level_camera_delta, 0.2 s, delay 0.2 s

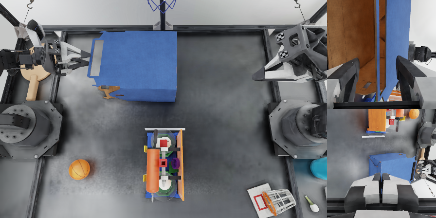R 189 352 172, -58 81 0, -81 -58 -3, 0. L -260 559 341, 92 34 21, 35 -94 0, 45. Camera 688, -1 96 29, 100 1 0

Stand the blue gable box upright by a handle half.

R500500500500500500500 L512504507501499501499
